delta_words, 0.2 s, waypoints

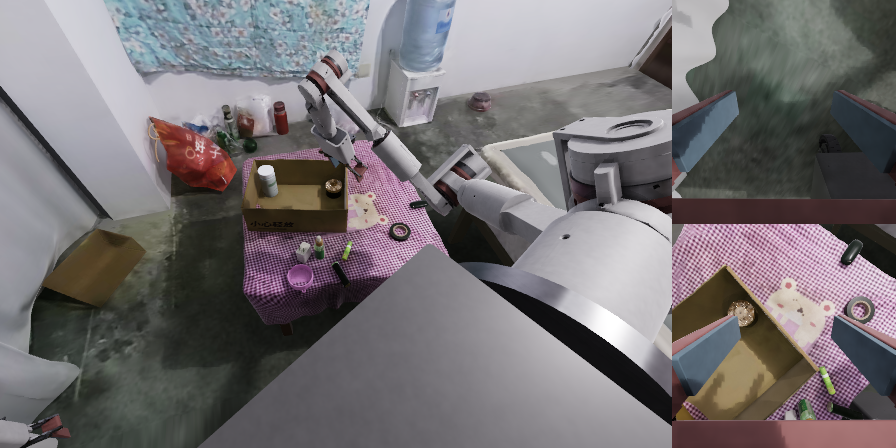R 36 603 651, 26 91 31, 75 1 -67, 78. L -608 824 40, 0 100 3, 75 -2 66, 78. Base. Head -42 51. Camera 781, 0 79 62, 100 0 0

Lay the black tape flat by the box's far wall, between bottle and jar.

R right 27 up 22 near 13 tipnear 2 ccw 1 tipleft 2 open 1 L right 0 tipaway 0 B500500499 E500500
